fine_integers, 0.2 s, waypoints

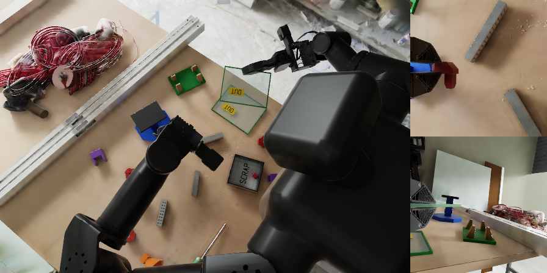R 329 -306 94, 58 81 -4, 11 -13 -98, 5. L 351 56 95, 25 -6 -97, 1 100 -6, 12. Camera 137 185 964, 17 -22 -96, -79 -62 0
32870,-30560,9364,-16057,3710,-6109,513,35060,5601,9540,45,28897,-893,1227

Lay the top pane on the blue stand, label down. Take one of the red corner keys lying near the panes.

33026,-29625,9954,-16465,2963,-6090,0,34313,7836,10141,1042,28726,-924,0
